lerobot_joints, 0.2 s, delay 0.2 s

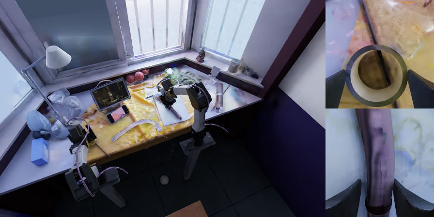R joints 11 99 58 -25 -2 -6, 344 -257 24, 39 12 -91, 31 -95 0, 40. L joints 6 53 22 -9 2 -8, 267 348 71, 77 5 -63, 17 -98 13, 82. Camera -423 92 1101, 56 -22 -80, -37 -93 0
{"right_j1.pos": 11.2, "right_j2.pos": 98.7, "right_j3.pos": 57.9, "right_j4.pos": -25.2, "right_j5.pos": -2.4, "right_j6.pos": -6.2, "right_grip.pos": 46, "left_j1.pos": 6.1, "left_j2.pos": 52.6, "left_j3.pos": 22.1, "left_j4.pos": -8.8, "left_j5.pos": 1.8, "left_j6.pos": -7.8, "left_grip.pos": 94}

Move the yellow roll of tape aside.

{"right_j1.pos": 11.2, "right_j2.pos": 91.6, "right_j3.pos": 58.2, "right_j4.pos": -25.4, "right_j5.pos": -2.2, "right_j6.pos": -6.0, "right_grip.pos": 0, "left_j1.pos": 6.3, "left_j2.pos": 52.5, "left_j3.pos": 22.1, "left_j4.pos": -8.7, "left_j5.pos": 2.0, "left_j6.pos": -7.7, "left_grip.pos": 46}
